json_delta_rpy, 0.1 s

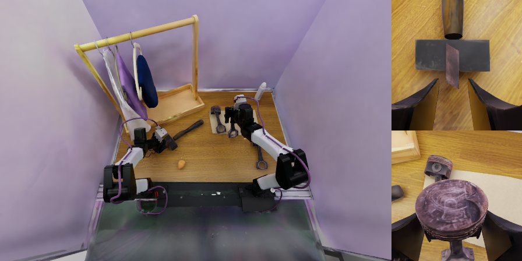R 416 -181 174, 88 18 -44, 21 -98 1, 70. L 277 231 53, 51 -63 -59, -77 -64 2, 41. Camera -143 40 976, 49 0 -87, -1 -100 0

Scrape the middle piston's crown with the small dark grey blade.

{"right": {"position": {"x": -5.4, "y": 4.9, "z": 2.6}, "rotation": {"roll": 0.3, "pitch": -0.6, "yaw": 1.2}, "grip": 0.35}}
